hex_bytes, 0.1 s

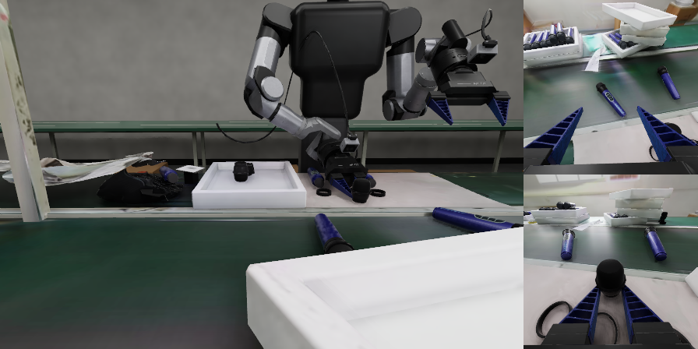R 258 241 697, 17 30 -94, -98 0 -17, 38. L 476 43 620, -12 60 -79, -99 -1 15, 103. Camera 262, 0 26 97, 100 0 0

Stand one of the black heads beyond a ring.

800800800800800800FFF800800800800800800000
